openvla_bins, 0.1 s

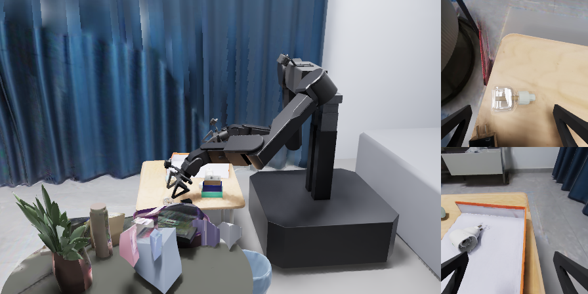R -84 -17 2140, -92 40 4, -9 -31 95, 99. L -208 186 1732, -61 79 6, -32 -32 89, 97. Camera 824, 0 -94 -34

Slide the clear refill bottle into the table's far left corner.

128 128 128 128 128 128 252 126 132 129 128 124 127 248
